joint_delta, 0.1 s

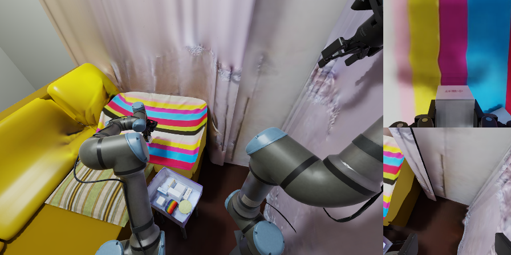R joints 24 -87 25 -39 -65 -63, 365 -525 729, 48 -1 -87, -2 -100 0, 88. L joints -84 -128 -79 -62 91 117, 721 254 64, -1 0 -100, -93 36 1, 40. Camera -111 -17 977, 70 -5 -71, -10 -99 -3

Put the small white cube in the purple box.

R500500500500500500501 L474582366554501497499
